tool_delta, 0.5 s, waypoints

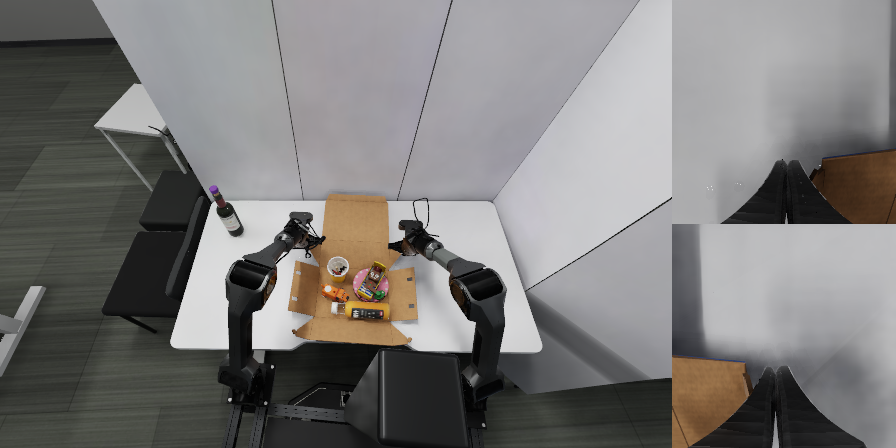R 246 970 515, 7 94 33, 99 -4 -10, 0. L -134 966 544, -3 94 33, 100 5 -6, 0. Camera 1022, -1 84 55, 100 1 0

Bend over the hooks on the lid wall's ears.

R501486497500500499500 L499519500499500501500
